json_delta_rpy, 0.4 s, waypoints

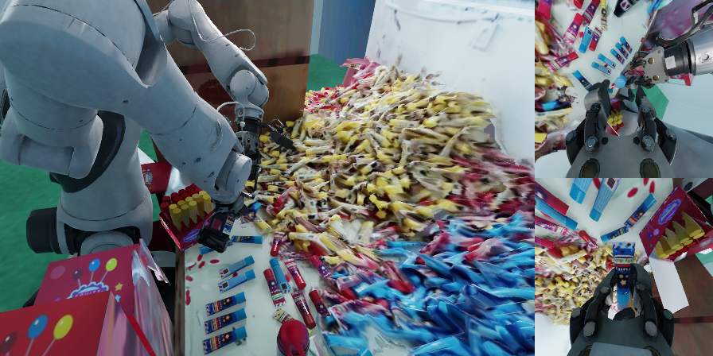R 285 -196 204, 9 40 -91, -77 61 19, 21. L 339 -146 286, -26 -68 -69, -64 -41 65, 41. Camera 213 -747 735, 24 76 -60, 95 -30 0

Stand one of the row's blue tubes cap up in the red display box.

{"right": {"position": {"x": -0.1, "y": -0.3, "z": 0.0}, "rotation": {"roll": 0.1, "pitch": 0.0, "yaw": 0.1}, "grip": 0.09}, "left": {"position": {"x": -4.8, "y": 15.6, "z": -9.4}, "rotation": {"roll": 2.7, "pitch": 5.3, "yaw": 4.1}, "grip": 0.33}}
